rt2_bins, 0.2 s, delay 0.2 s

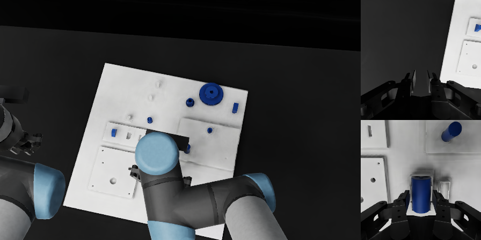R 439 15 42, 0 1 -100, -14 -99 -1, 38. L 470 311 165, 0 0 -100, 0 -100 0, 21. Camera 248 -43 1069, 32 2 -95, 8 -100 0

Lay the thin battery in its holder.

0 125 103 138 128 128 131 187 128 128 128 128 128 128 193
